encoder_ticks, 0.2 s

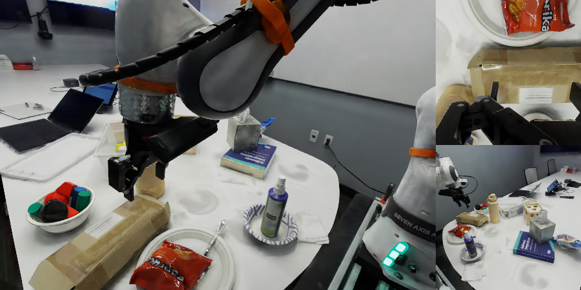R joints 28 12 17 -126 -16 144 41, 420 407 200, 15 3 -99, -27 96 -1, 80. Camera 71 564 489, 62 -65 -45, -70 -72 7
2366,2182,2246,617,1869,3689,2512,80

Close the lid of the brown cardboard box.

2356,2155,2254,592,1901,3691,2482,80
